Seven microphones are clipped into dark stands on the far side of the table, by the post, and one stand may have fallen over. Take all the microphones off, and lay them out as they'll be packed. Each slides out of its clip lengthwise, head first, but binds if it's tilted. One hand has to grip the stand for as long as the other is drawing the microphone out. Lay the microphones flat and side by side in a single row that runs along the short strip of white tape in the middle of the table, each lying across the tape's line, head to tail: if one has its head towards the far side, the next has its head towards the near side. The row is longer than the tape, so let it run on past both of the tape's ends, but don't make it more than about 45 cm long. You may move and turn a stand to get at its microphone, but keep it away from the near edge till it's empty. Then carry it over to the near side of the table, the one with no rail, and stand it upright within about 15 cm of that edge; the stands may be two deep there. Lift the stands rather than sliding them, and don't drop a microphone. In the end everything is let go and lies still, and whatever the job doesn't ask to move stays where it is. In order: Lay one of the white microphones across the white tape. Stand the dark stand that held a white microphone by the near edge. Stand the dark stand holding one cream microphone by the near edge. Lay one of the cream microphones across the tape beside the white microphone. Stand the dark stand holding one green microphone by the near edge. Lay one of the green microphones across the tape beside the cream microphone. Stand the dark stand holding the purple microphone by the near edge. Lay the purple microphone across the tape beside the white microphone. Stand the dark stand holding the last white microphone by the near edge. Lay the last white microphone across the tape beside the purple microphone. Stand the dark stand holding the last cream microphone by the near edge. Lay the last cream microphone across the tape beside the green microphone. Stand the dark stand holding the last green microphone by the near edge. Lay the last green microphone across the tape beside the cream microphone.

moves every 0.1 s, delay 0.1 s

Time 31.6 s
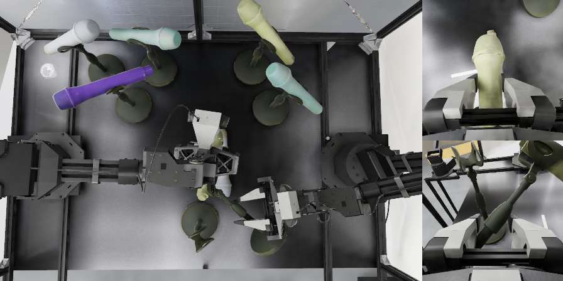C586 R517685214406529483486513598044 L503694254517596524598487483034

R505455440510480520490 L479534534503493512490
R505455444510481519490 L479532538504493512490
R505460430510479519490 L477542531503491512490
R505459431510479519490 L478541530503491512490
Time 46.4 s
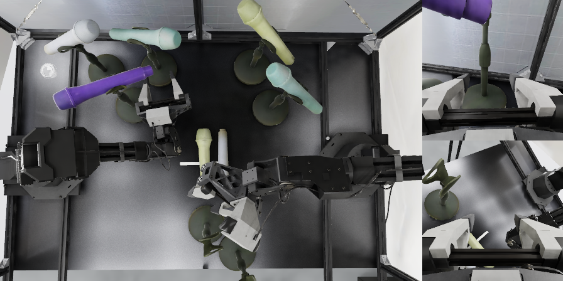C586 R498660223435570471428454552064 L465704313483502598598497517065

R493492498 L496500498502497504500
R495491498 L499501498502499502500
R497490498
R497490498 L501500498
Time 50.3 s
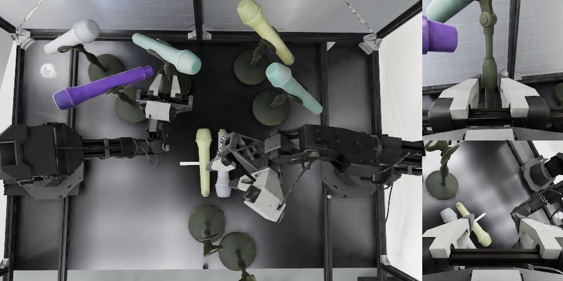C586 R509654239435572474428453551064 L475698314515501599599505485024

R505490533503502502500 L512480458501523498490
R501492523502502502500 L507482470501516498490
R498494521502502501500 L501481471501515499490
R495496522502501500500 L496478468501517499490
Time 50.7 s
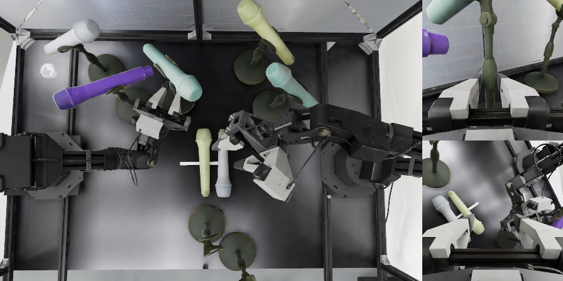C586 R511652248433571478430450551064 L478694302537501593593504463024

R495499520 L497480473501514499490
R492500522501499499500 L498482468501516499490
R488498522502496499500 L496484464501519499490
R480496519502493499500 L493486460501521499490
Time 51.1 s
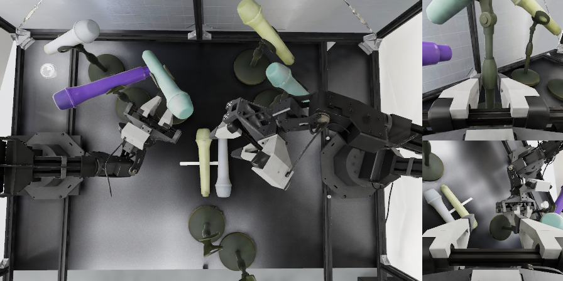C586 R509650255433571479429448548064 L476689293552501585585504448024

R474497515502492498500 L494490457501523499490
R469500507501491498500 L494499459502524499490
R467503503501491498500 L495505460502524498490
R467506501501492497500 L496514463501522499490
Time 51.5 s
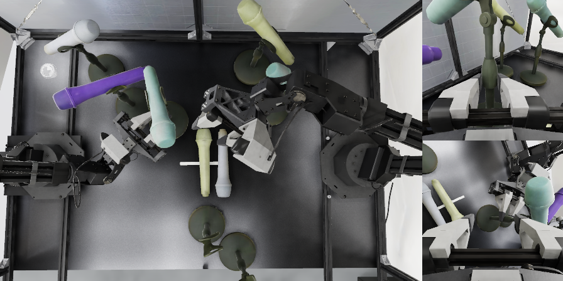C586 R500648260436573475424447538064 L473687280573500568568503427024

R467508500500492497500 L497518464501521499490
R478507497500494498500 L499513475502514499490
R480508495500495498500 L499518482501510500490
R480507495500495498500 L499521486500508500490
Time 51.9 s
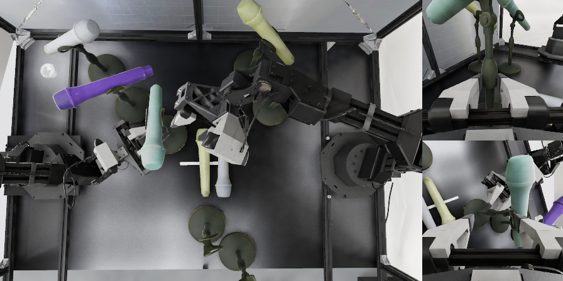C586 R490650261440575471421448532064 L472692270586499552552502414024

R480508495500495498500 L499521487501508500490
R488506496500496498500 L498514491501505500490
R490506496500497499500 L499512496
R491506497 L500512498
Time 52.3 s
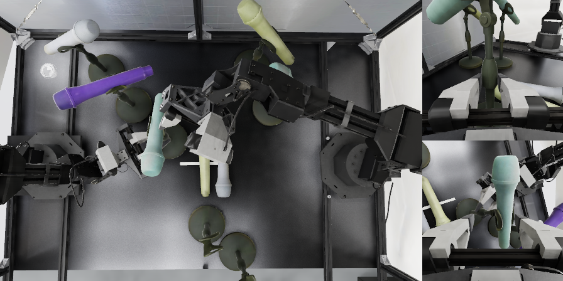C586 R485652261442576469418450528064 L472698266589499545545502411024

R491507496500498499500 L500512499
R492506495 L501510499
R493505496500498499500 L502508499
R493505496 L502507500500500498490
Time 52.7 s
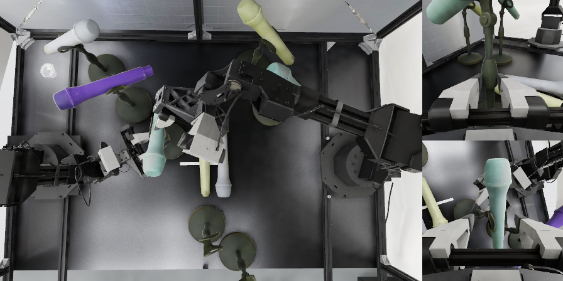C586 R482654261443576468418450527064 L472702266589500545545503411024

R493505496500498498500 L503507499
R494504495 L502506500
R497504495 L502503500
R499502495 L500503500
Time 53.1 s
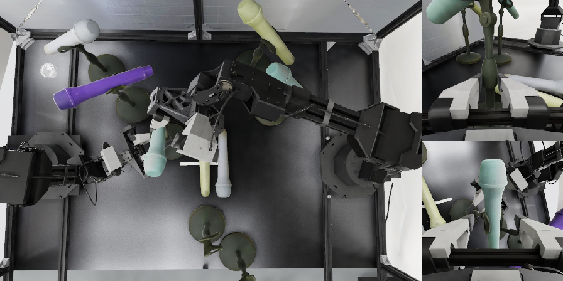C586 R480655261445577468417451526064 L473704266590498544544502410024

R500502496 L500503500
R500500497 L499503500
R500501497 L500502500
R500501498 L499503500
L500503500
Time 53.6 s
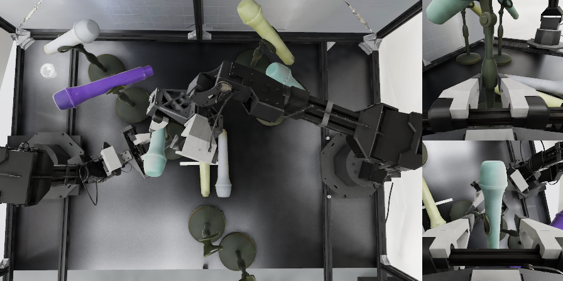C586 R479655261445577468416451525064 L473704266590498544544502410024

L499503500
L500502500
L500503500
L500503499
L499502499
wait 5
L499502500
R494510493499499500500 L500502500
R489521487498499500500 L500502500500499500490
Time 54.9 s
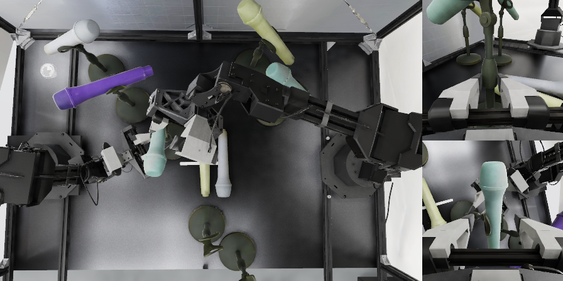C586 R479656260445577467416451526064 L473704266589497545545502411024

R486525485 L500502500
R486525488 L499502500
R488519494 L499502500
R490514496500500500500
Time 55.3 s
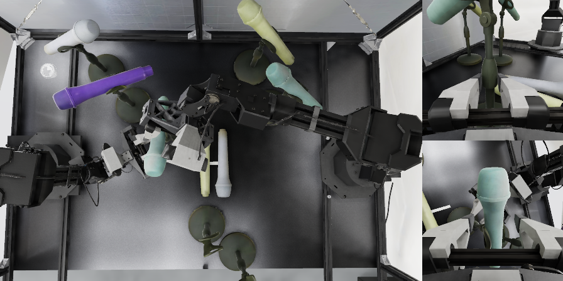C586 R474662256445576466416452526064 L473704266589497545545502411024

R493509499501500501491 L499502500
R495505499501500501491
R498503500501500500460 L499502499
R499501500501500500460 L499502500
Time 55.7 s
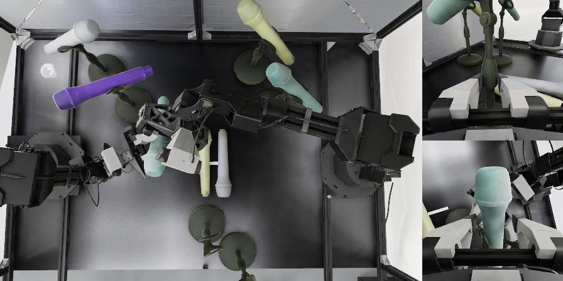C586 R472666255445576466417452527050 L473704266589497545545502411024

R500500501501500500460
R500500500501499501467
R500499500500500501467 L500502499
R500499500500500501467 L500502500
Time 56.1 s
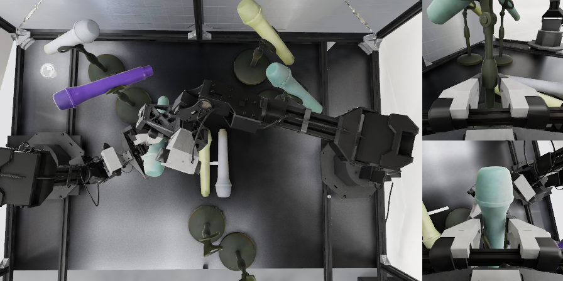C586 R472666255445577466416452526033 L473704266589497546546502411024

R500495497501499501490
R501492492
R500486486502499502490
R499479478502498503490 L499502500
R499475468502498503490 L499502500
R500472459501497503490
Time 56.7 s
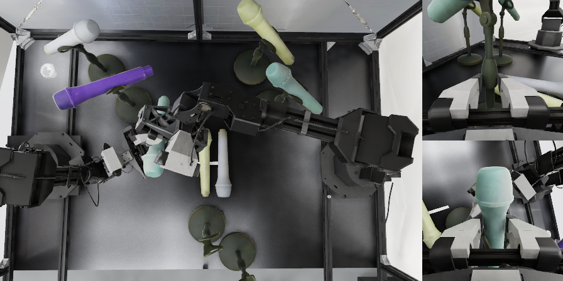C586 R472666255446578468416453527033 L473704266589497545545502411024

R500467450500495504490 L499502501
R502463445500494504490 L499503503
R502468455501497503490 L499502502
R502472465 L499502502
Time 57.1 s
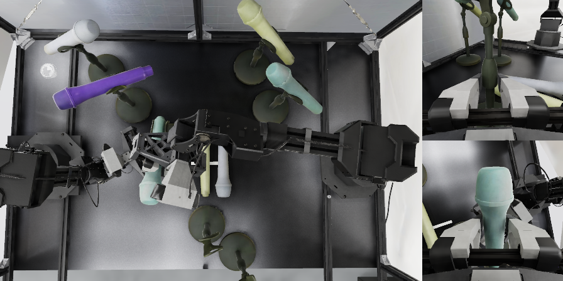C586 R471660239447578466415452523033 L474704265589496545545502411024

R502472467 L498502502
R502471466500501502490 L498502502
R503473468 L496494502498500502490
R503477473 L493485503498500503490
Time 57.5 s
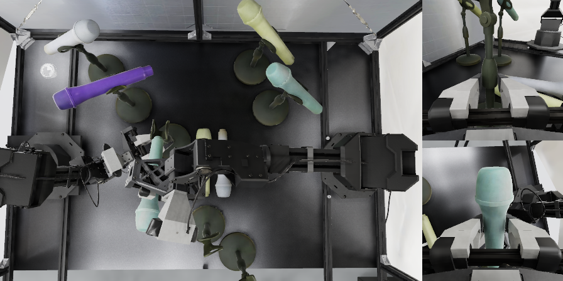C586 R471653226446577467416452523033 L474704265589497545545501411024

R505489477502500498490 L486475499
R508499479503500495490 L480466495500501500490
R511518485504499490490 L474467489501504499490
R513530491505498488490 L471473482501506498490
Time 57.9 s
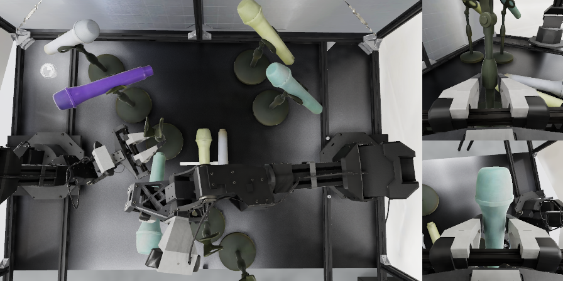C586 R473651217449580468414454522033 L468698265589503545545502411024

R513535496506498487490 L470480482501505498490
R513535500506498488490 L472483480501505498490
R512532502506498490490 L474484480501505497490
R511531506506498490490 L477483475500506496490
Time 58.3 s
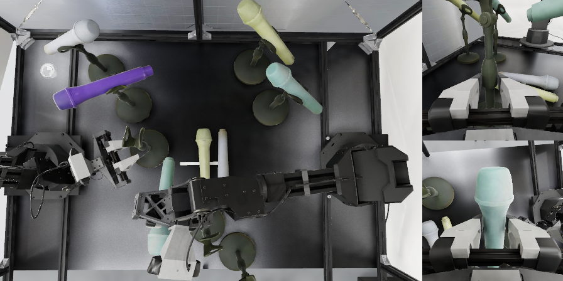C586 R477660215461588472408465517033 L458692258592503539539503408024

R510531509507497490490 L479480471500506494490
R509531513507497491490 L487479466499506494490
R506527515507498493490 L493480464499505494490
R506529517507498492490 L498484464499504496490
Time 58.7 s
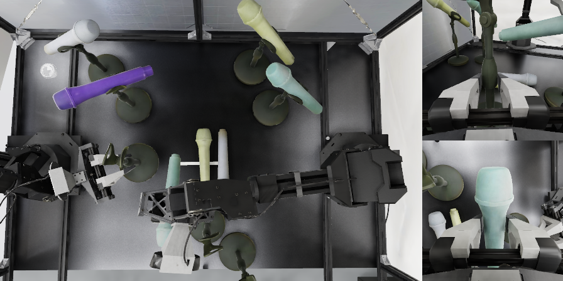C586 R479669217471593477405473512033 L451688247595501532532501405024

R506530519507498492490 L500486461500505496490
R507531521506498492490 L502490458500508497490
R507531523506498492490 L503492456500510497490
R507530524506499492490 L504494457499510498490
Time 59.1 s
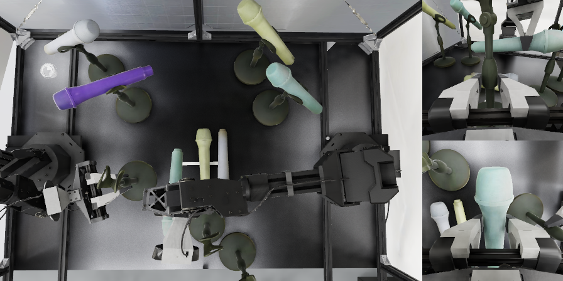C586 R481678220479596483402480507033 L450685234597500524524500403024

R506529524505499492490 L507493456499512497490
R505527523505498492490 L509495456500513498490
R505526524505499492490 L510495455500514498490
R504525525505499493490 L512495456499514497490
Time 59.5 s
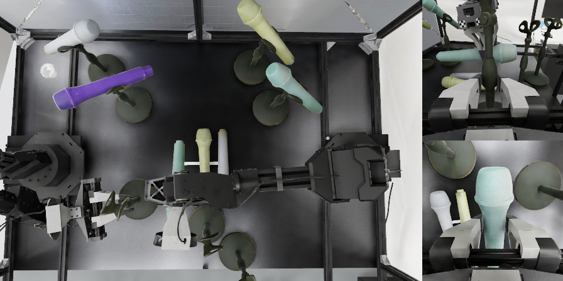C586 R482687226487598488401488503033 L452686220599500511511500401024

R503524524505499494490 L514495458499514497490
R503525523504498494490 L516495459499514496490
R504528523504498494490 L519494461499512496490
R504532521504498494490 L520494461499512496490
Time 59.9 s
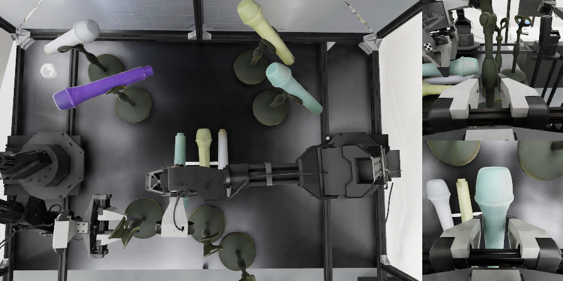C586 R482696232494600492400494500033 L456687206600500494494500400024

R505535519503498494490 L520496460499513497490
R505535516502499495490 L521497461499512497490
R504535514502499495490 L521498461499512497490
R505535510502499496490 L521500462499512496490
